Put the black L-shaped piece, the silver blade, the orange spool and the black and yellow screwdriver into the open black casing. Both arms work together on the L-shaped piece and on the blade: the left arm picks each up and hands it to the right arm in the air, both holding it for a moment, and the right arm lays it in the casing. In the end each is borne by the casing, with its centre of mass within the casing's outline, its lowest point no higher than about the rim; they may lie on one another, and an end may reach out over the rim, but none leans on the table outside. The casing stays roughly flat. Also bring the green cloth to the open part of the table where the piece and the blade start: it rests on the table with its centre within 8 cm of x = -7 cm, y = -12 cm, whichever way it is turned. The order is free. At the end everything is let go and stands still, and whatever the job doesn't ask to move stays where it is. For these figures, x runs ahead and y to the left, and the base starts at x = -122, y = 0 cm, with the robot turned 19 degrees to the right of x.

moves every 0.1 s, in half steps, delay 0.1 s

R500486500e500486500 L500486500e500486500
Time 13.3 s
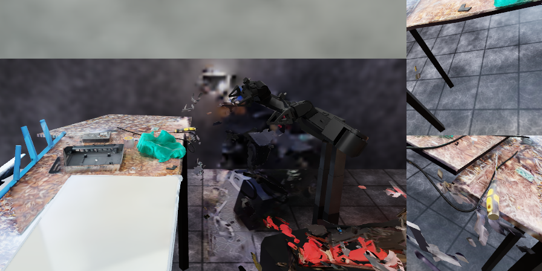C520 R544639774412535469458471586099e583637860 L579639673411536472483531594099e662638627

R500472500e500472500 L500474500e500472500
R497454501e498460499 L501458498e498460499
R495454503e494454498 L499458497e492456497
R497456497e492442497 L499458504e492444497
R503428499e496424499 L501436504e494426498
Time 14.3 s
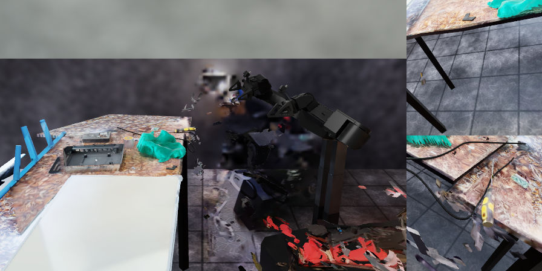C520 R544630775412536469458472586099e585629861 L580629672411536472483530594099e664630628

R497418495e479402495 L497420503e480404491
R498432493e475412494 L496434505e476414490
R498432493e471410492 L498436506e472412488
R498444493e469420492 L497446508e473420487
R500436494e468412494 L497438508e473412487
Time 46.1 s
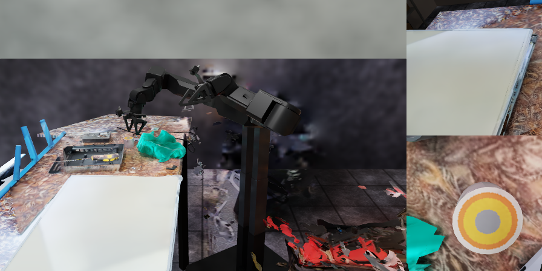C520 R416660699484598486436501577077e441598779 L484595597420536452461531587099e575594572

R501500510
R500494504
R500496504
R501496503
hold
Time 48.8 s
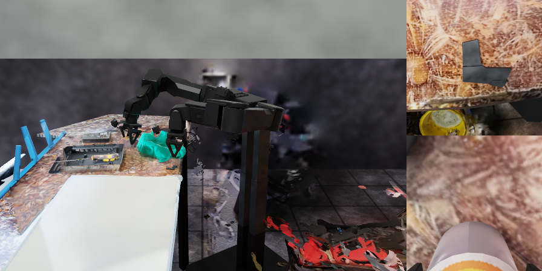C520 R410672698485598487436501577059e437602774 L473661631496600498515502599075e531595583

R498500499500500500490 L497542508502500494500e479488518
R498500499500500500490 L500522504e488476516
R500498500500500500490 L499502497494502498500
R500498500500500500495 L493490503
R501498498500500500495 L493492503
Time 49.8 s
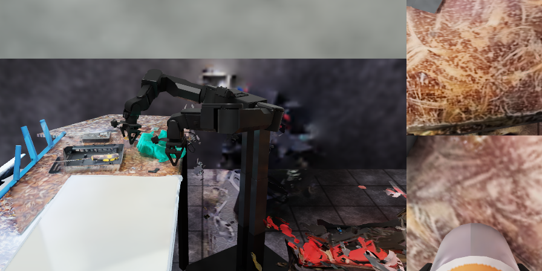C520 R410672698485598487436501577048e437602774 L473669632501600500516500599075e527596585

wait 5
L491498499
L484500495
L467500488
L458500485e482480521
L442504480e473478528
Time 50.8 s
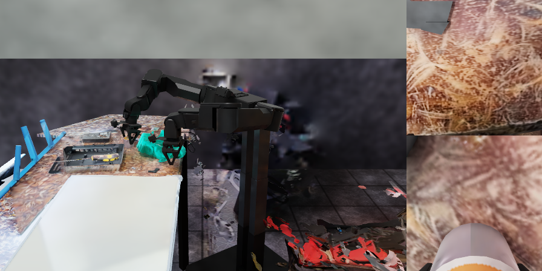C520 R410672698485598487436501577048e437602774 L468668632500600501518499598075e526595586

L436502471
L438502470500494500500
L447506471
L464510479e478494519
L475518487e481494519
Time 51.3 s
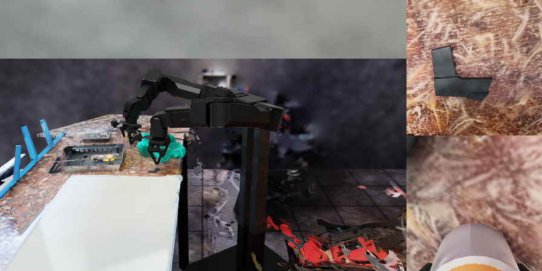C520 R410672698485598487436500577048e437602774 L454666628498600501518500598075e520593591

L493514488498498496500
L496500491
L502502494
L503504495
L503504495
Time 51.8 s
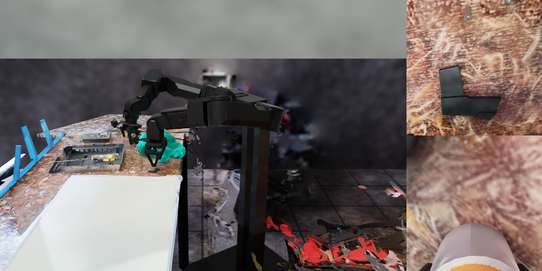C520 R410672698485598487436500577048e437602774 L452668627499600500517500599075e518592593

L503504495
L503504495
L502502497
L502500497
hold
R500488500 L502506497
R500478500 L502512497501498498500
R497454501 L504520498
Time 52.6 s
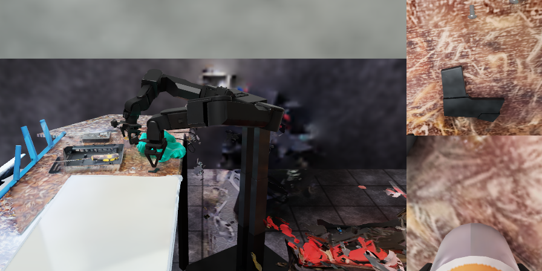C520 R410672698486598488436501577048e437602774 L452668627499600500517500599075e518592593

R495432497 L504526498
R492416495496500507500 L506534499
R492416495497500505500 L507544500
R485430486 L506540499
R477444476495500504500 L507532500
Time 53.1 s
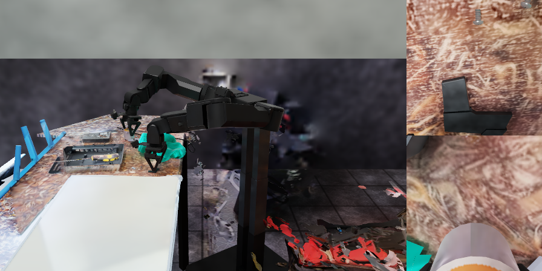C520 R411660698486598489436500577048e439597774 L452673626499600500516500599075e517594593

R465466461 L504522500
R452476453e493470448 L503520502
R438482434e488472426 L503518502500500496495
R426484434501504506500 L504516500500498496495
R419484427498506503500 L503512502501498498492
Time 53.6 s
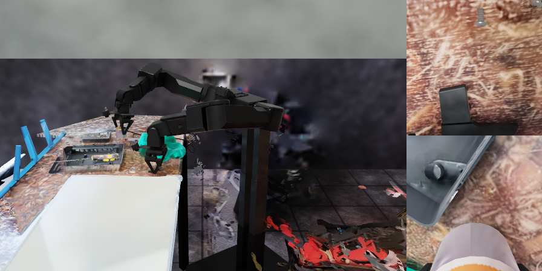C520 R402655686486598488434500575048e437593762 L452675626499600500516500599071e516596593

R420496428498506499500 L504512505501500498492
R424498430497506501500 L504512505502502497492
R425494431496506502500 L504512505502502497492
R437508446497506501500 L502508504501500498492
R448524459497508501500 L501504503500500500492
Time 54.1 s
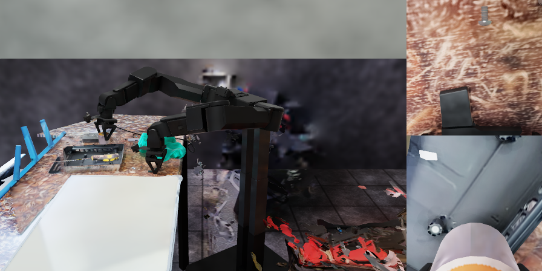C520 R386657668485598488434500575048e434595740 L453676626500600500515500599057e516596593

R464542482497506501500 L502504504501502498492
R478548493e495520478 L502504504501502498492
R491542499e495514490 L502504504501500498492
R492534505 L504504505501500498492
R496522502 L503504507501502498492
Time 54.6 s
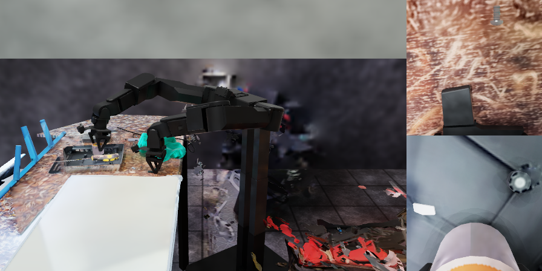C520 R381667662486598486436501577048e432600731 L452676625500600500514500599043e516597592

R495512504 L503502507501502498492
R493498503 L504502505500502500495
R493496503 L504502505500502500495
R493496503 L504502505501502498506
R493496503 L504502505
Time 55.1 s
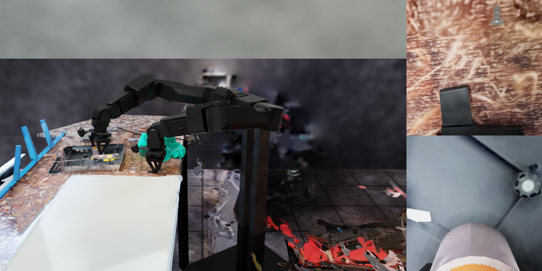C520 R381670662486598486436501577048e431602731 L452676625500600500514500599041e516597592

R495496504 L502502504
R495496504 L502502504
R495496504 L502502504
R496496502 L502502504
R496496502 L502502504
R499496502 L502502504
R499496502 L502502504
R499496502 L502502504
L502502504
R499498502502500501516 L502502504
R499500502502500501516 L502502504
R501498498500500500511 L502502504
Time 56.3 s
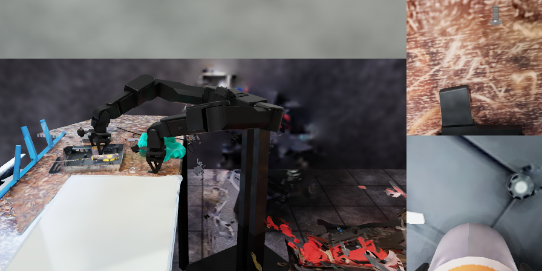C520 R381671663485598487436500577058e432602731 L452676625500600500514500599041e516597592

R502496497 L502504504
R503496495 L502504504
R502496497 L502502504
R502484497 L504496505
R501474498 L502488504
R502446497 L502470504
R502426497496498502500 L501454503502502504500
R514412493488492504500 L499436502506506513500
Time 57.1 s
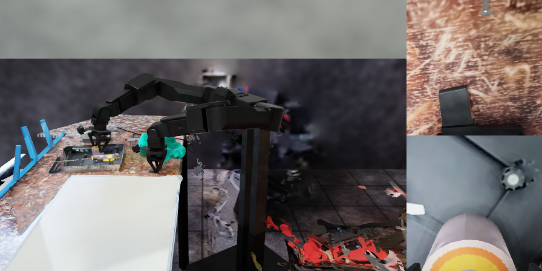C520 R381666664485598488436500577063e432600732 L454676626502600501516499599041e517597592

R530412493483486504500 L498420496510508521500
R554424501473476504495 L499410487517512532500
R563436509465472506495 L501416487523514538500
R582450512463466505494 L510424492526518541500
R594454506461464506500 L510428495528522542500
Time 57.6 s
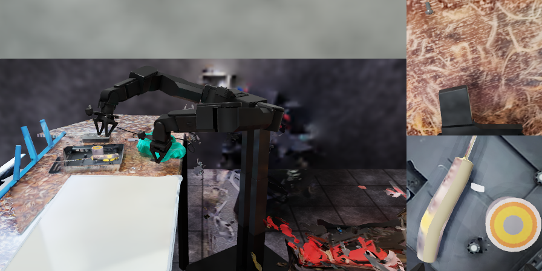C520 R389649661483594469425508566058e434593744 L455666630488598516530489595041e526595585

R602452501460462507500 L512432493528522542500
R598452506459462509500 L513444491529520540500
R596452507459462509495e510536587 L514446493530520538500
R594456508460462507495 L513442491527518539500
R593466507461464508495 L509442489527518539500
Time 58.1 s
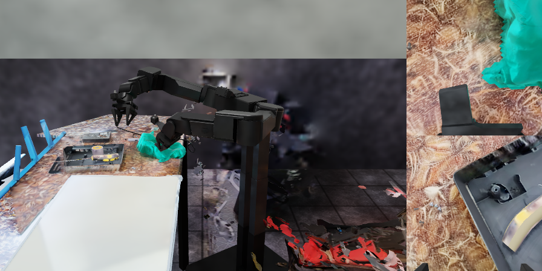C520 R412636659492574433407519532054e436597766 L459653634465580548559479578040e544602574

R589470510462464507500 L511440490527520539500
R592462509461464508500 L507444485527516539500
R583464511461466508500 L504442479530514538500
R588464511461464508495 L504444479528516537500
R583464508462468507495 L501446479528516537500
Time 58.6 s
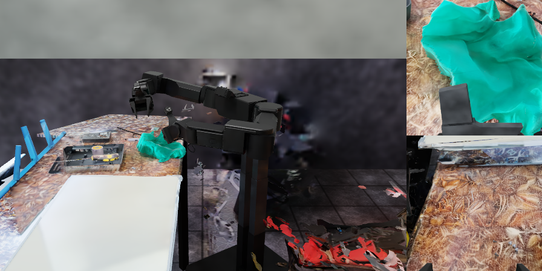C520 R435626658514545412401515492049e438605777 L465642639459549577582484555040e552613569

R578470500467470507500 L499448480524512532500
R574478493471474508500 L495456478519508529500
R562494473479480503500 L493462481514504523500e501526498
R561506456487482501500 L492472483510500514500
R553516446494488501500 L490480489503500509500
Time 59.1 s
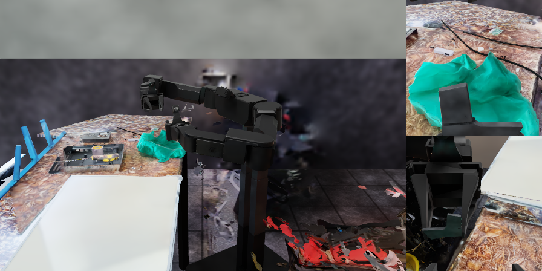C520 R452618656533520408406502467044e437609777 L467633639463521591592496538040e553622568

R538516448 L489484491
R527514465 L489484488498496503500
R521514475 L490484489
R509510489 L490484489
R508506495 L489484488498496503500
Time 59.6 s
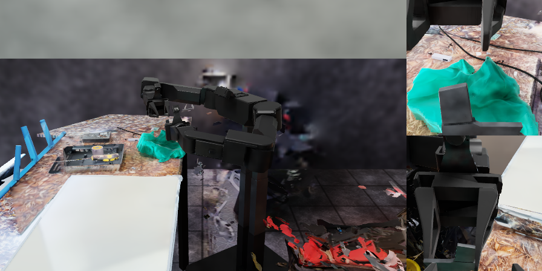C520 R460621645537517409407500462044e432610765 L468632639464518592593498537040e553624568

R504504500 L494484491
R504504500 L496486495
R504504500 L498488499
R504504500 L498490499
R504504500 L498494499
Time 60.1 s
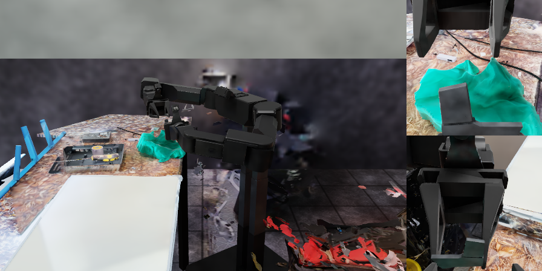C520 R460621644537517409407500462044e432610764 L467631638463518591593498538040e553623568

hold
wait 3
R500500496
R501500491
R504500483
R502500478
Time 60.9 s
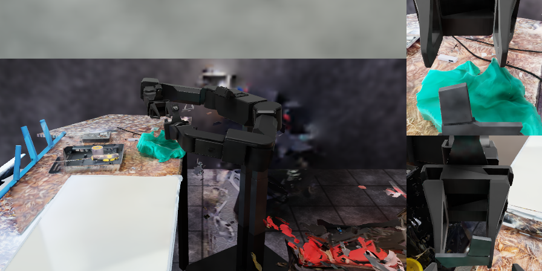C520 R462622643538517409408500461044e432611763 L466631638463519591592499538040e553623568

R503502473
R501502469501500498500
R498504473
R496502476
R494502484
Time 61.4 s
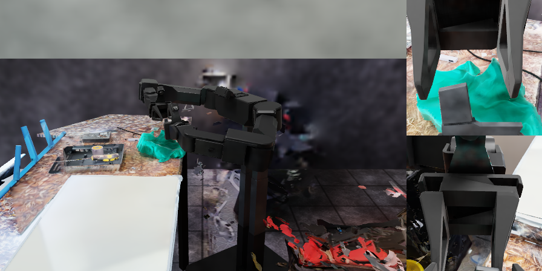C520 R465622638540517410408500460044e430610757 L466631638463519591592499538040e553623568

R494502487
R493504493500502500495
R491504496500502500495
R489502498501504498492
R489502498503504499492
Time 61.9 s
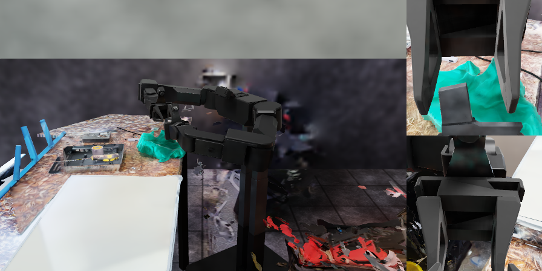C520 R465623636539517410408500460038e430611755 L466631638463519591592499538040e553623568

R491500499503502499492
R494498498500502500492
R494496498500502500492
R497498501500500500492
R497498501500500500492
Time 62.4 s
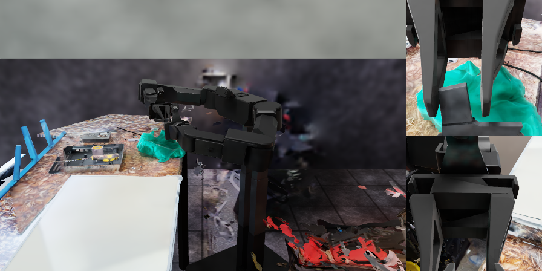C520 R464623636538517409408501461021e430611755 L466631638463519591592499538040e553623568

R497498501500500500492
R500498500500500500493
R500498500500500500494
R500498500500500500495
R500498500500500500495
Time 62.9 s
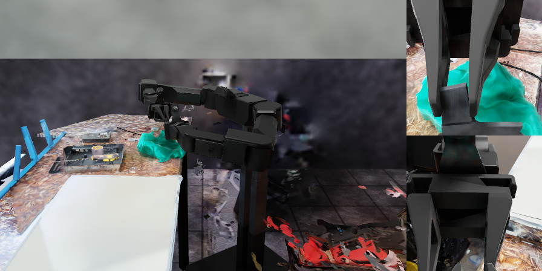C520 R464623636538518409408501461014e430611755 L466631638463519591593499538040e553623568

R500498500500500500506
hold
hold
hold
L500498500500498500518
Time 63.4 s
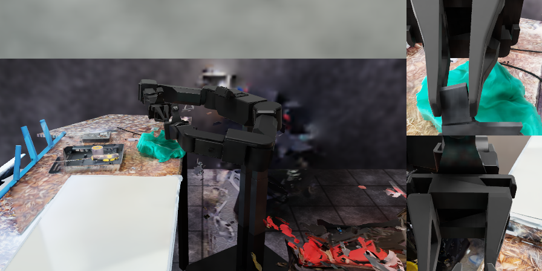C520 R464623636538517409408501461014e430611755 L466631638463519591593499538040e553623568

L500500500500500500518
L504498500500500500512
hold
hold
hold
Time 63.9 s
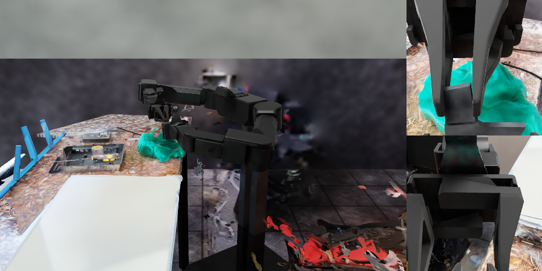C520 R464623636538517409408501461014e430611755 L466631638462519591592499539057e553623568

R496498509 L505498492
R494496517 L509496482
R479496529503504499500 L509498460496498500500
R461496539506508499500 L508498443491498496500
R441500536514516500500 L495506430481494493495
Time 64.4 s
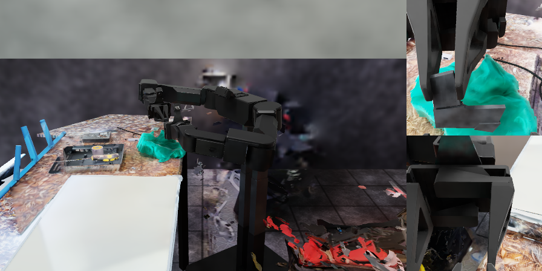C520 R462624638538519410408502461014e430610757 L469631635466521592594500535057e553622568

R428506527523522498500 L486520429469494489495
R411514509528528497500 L478530434459496486492
R395524497534534498500 L468536442453498484495
R392530488537538498500 L463538455451502483493
R399528480538536496500 L462542459451502480495
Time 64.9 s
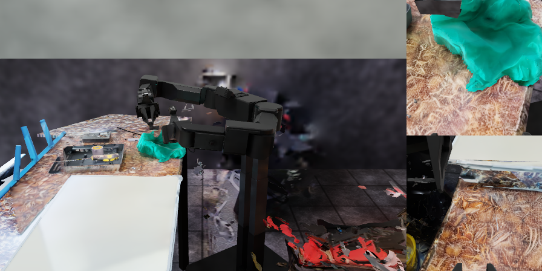C520 R443630642520542412402513485014e432606761 L467638620470555578594502535047e551611570

R409528475539532494500 L463542455450500482493
R406528473538534496500 L465542454450502482500
R401526477540536497500 L466542452447502483494
R401526477540534497500 L464542453447502483500
R400524474538534496500 L467540455448502481493
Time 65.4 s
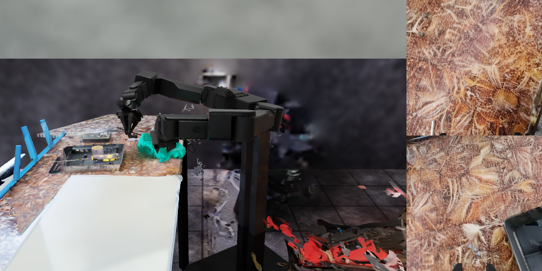C520 R422639638500570429403518517014e432599750 L460648610482585549595503531038e538600577

R396526476538536496500 L465542454447502483495
R394528477540538497500 L471548460453502484500e440496538
R394526477539538499500 L476552468461500487500
R401530480532534499500e519516381 L483558475473500490500
R408540484527530498500e521534385 L490566489485500490500
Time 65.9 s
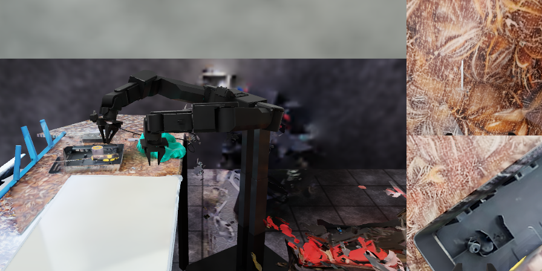C520 R397648633487593465415507552014e436596722 L453658599495600505596504526031e523596587

R426568493519524496500 L499560494494500491500
R437576495514518500500 L501546503e486518503
R457574501507510500500 L499526502e491506504
R466570502502508501500 L499516502
R481560504 L499512502
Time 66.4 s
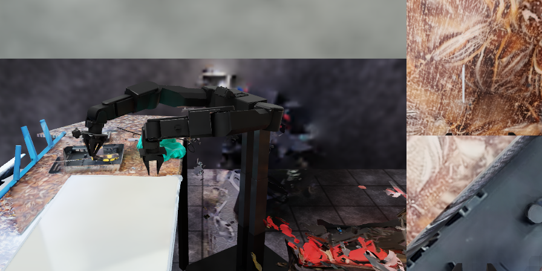C520 R383663631484596478422502563014e439605703 L452666598498600500597501526031e520600588

R489552502 L499510502
R499532497 L500510500
R503520495 L500512500
R504512498 L501510503
R504510498 L502510501
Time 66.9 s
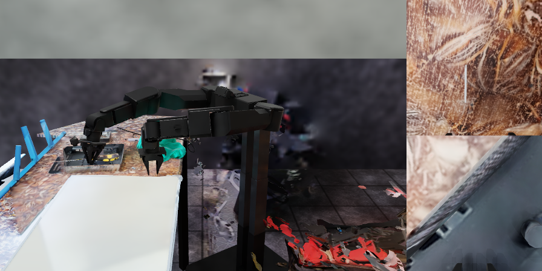C520 R380670632484596479423502564014e439610701 L452667598499600500597501526031e520600588

R504510498 L502508501
R504510498
R504510498
R506510499
R506508499
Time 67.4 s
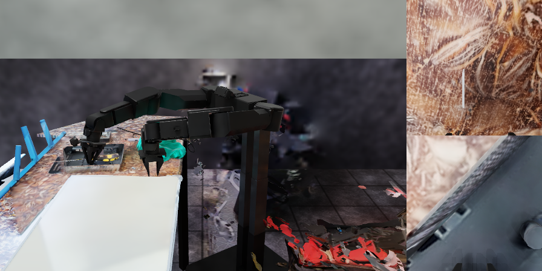C520 R380671632484596479423501564014e439611700 L452668598499600500597501526031e519600588

R504502498
R504502498
R504500498
hold
hold
hold
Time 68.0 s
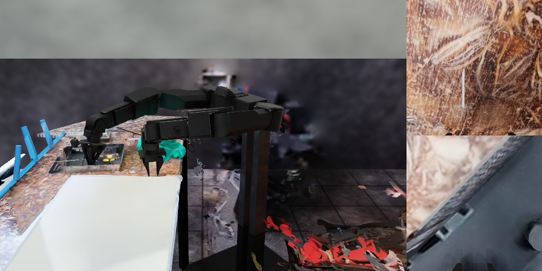C520 R381672631484597479423501564014e439611700 L452668598499600500596501526031e519601588

R501500498501498498518
R501500498501498498518
R498498499500502500512
R493496503
R494494506
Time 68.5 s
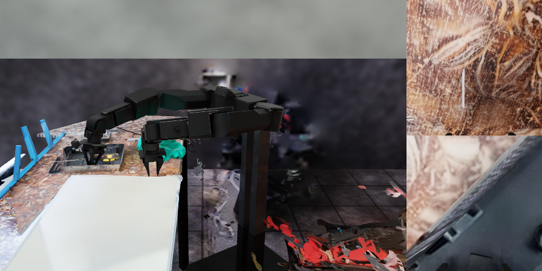C520 R382672631485597480423501563031e439611699 L452668598499600500596501526031e519601588

R494496506
R495496504
R495484504 L497504501
R495472504 L494508501
R496448502 L493516503500502500500
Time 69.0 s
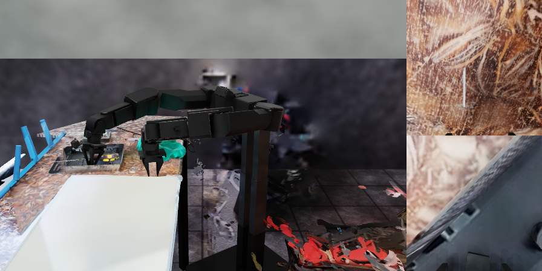C520 R381672631485597480423501564031e439611699 L452669598500600499596500526031e519601588

R496422500 L491518504
R502398497 L490518505503502502500
R514394497 L491522504502504501500
R529412495 L495518504
R532430502 L497514505
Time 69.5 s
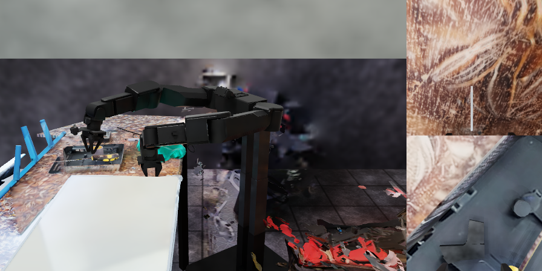C520 R382658632484597482424499564031e441603700 L450674597500600498597500524031e517606588

R526456507 L496504502
R525470506 L498504503
R518482502 L499504502502500501495
R509486501e504480509 L501504503502500501495
R501486503e504484505 L501504503503498499490
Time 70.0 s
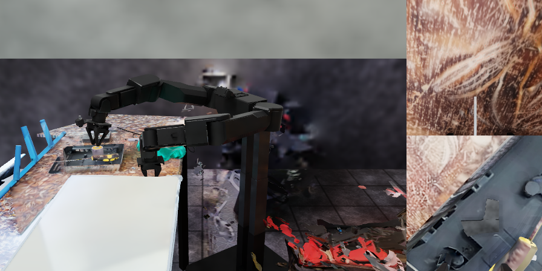C520 R389649631485597481423501564031e441596705 L450676598500600498597501523029e517607588

R492484509 L502504501503498499490
R498488503 L502502501501500498490
R498490503 L501502503502500501490
R498490503 L501502503502498501492
R498492503 L502504501501500498494e499494502
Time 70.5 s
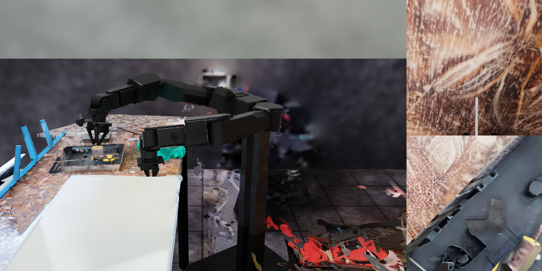C520 R389648631485597480423501563031e441595705 L449676598499600499597501524010e517608588

R498496503 L506502499501500498495
R498498503 L504500498498500499495
L507500500
L507500500
L507500500
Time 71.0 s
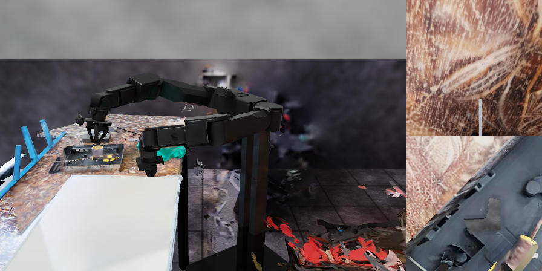C520 R389647631485597480423501564031e441595706 L449676598498600500597502526002e517608588

L507500500499502497505
L507500500
L506500499
L504500500
hold
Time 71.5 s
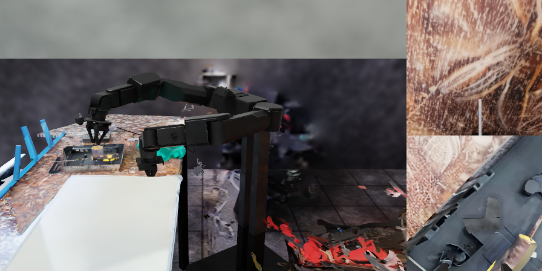C520 R388647632485597480423501564031e441595707 L449676598499600500597501525002e516607588

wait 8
R510494504494496501500 L503494502
R519492507492492502500 L503486502
R540482519483484501500 L503470502
R557476518475478503500 L500454504502502501500
R585468526467468503500 L500436512509500508500
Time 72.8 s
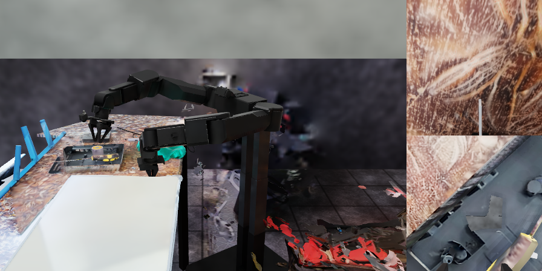C520 R391645634483594470419504559031e438593717 L451676599502600501597498525002e517606588

R600466526463462502500 L495420518517498514500
R609466530463460502500 L507420526530496517500
R608466531462462504500 L515424524536492518500
R607464533460460503500e491536611 L522426533545492519500
R606464534461460506500e495544601 L520422543548494521500
